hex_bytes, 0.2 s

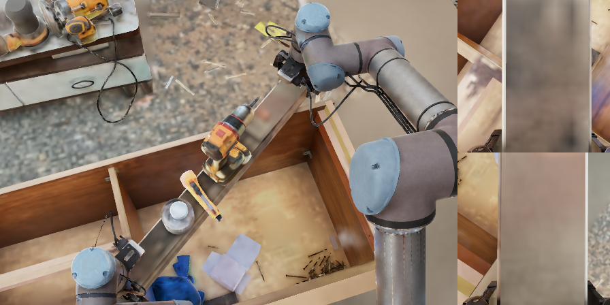R 189 1201 758, 0 100 4, -78 -3 62, 87. L -251 1226 203, 0 100 5, 78 3 -63, 87. Camera 1641, 0 91 42, 100 0 0

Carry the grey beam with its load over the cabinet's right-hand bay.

7FF8018187EC7F67FD1767FF80681C8017FD7ED176
